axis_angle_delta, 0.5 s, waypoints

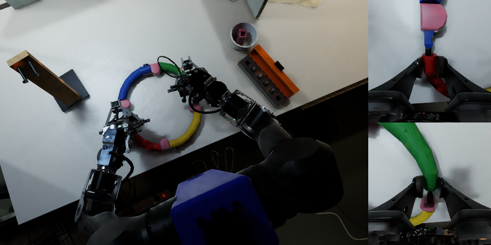R 331 -122 22, 18 -3 -98, -15 -99 0, 30. L 300 138 25, 27 -4 -96, -15 -99 0, 30. Camera 93 12 919, 14 -6 -99, -41 -91 0

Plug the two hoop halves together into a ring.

right position: -2.3 0.2 -0.1; rotation: 0.01 0.98 0.20 0.3; gripper: 0.0
left position: -0.1 0.0 0.0; rotation: -0.19 0.52 0.83 0.2; gripper: 0.0
